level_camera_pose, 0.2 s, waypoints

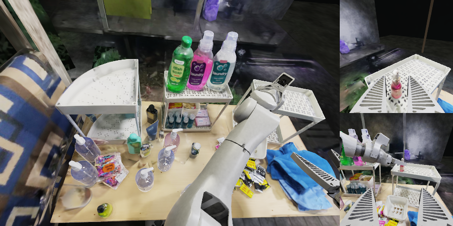R 490 421 165, -8 36 93, 100 -2 9, 119. L 497 444 453, 69 40 60, 65 1 -76, 56. Camera 753, 8 82 57, 100 -10 0
R623605291492536593600498509119 L624611363569540560565501424056

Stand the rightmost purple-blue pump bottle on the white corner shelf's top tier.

L618609359570540559565500424058
